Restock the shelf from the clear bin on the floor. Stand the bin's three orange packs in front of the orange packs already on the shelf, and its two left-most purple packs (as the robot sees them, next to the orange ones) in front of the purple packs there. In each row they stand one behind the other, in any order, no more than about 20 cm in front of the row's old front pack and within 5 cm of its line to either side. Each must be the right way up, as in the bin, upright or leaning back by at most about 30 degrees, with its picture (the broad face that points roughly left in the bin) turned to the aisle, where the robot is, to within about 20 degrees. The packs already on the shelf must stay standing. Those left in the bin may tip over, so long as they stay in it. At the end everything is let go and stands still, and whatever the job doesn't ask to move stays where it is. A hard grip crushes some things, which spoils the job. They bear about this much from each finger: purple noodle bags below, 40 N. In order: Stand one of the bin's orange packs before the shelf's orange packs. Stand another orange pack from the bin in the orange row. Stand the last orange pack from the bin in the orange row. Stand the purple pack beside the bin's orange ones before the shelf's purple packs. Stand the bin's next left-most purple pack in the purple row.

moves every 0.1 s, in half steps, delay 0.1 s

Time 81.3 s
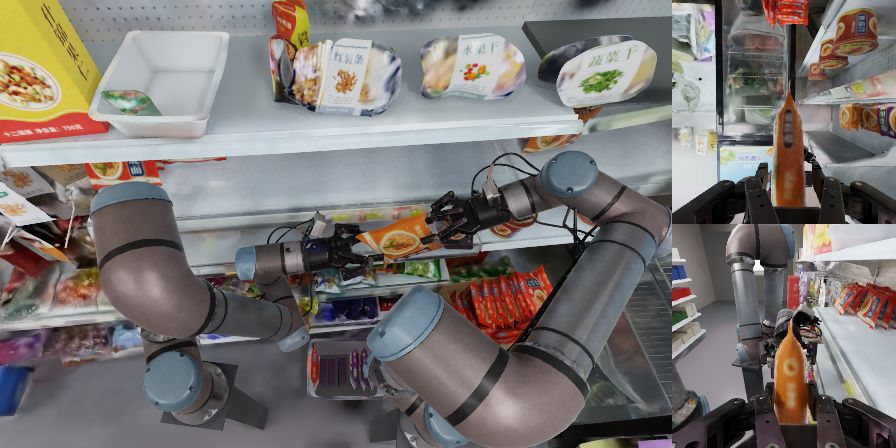C559 R547674346412547488486500599038 L529685344599495514486500599037

L501500498500500500463
L501500498500500500463
L501500498500500500464
R502500501500500500523
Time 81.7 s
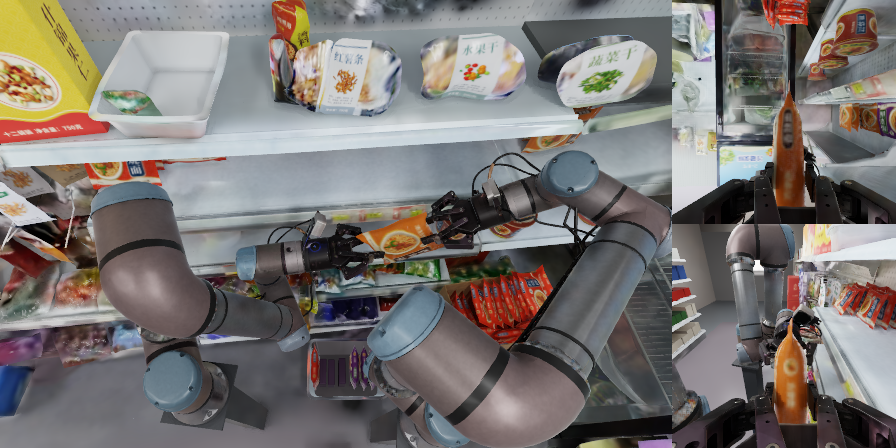C559 R548674346412547488486500599038 L529685344599495514486500599036

R502500501500500500523
R500494500501500494523
R498490499502500488523
R494476499504500468522
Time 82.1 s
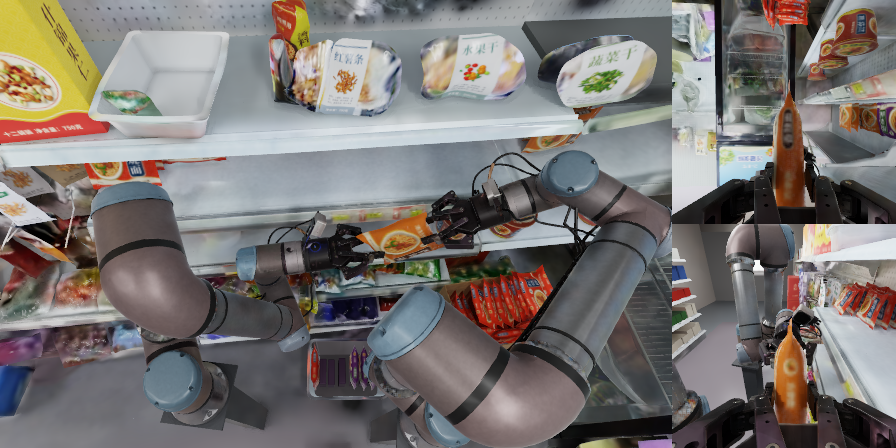C559 R548674346413547488486500599055 L529685344599495514486500599036

R486464497508500452506
R477446497509500428500
R471432495514500407500
R455440494516500390500
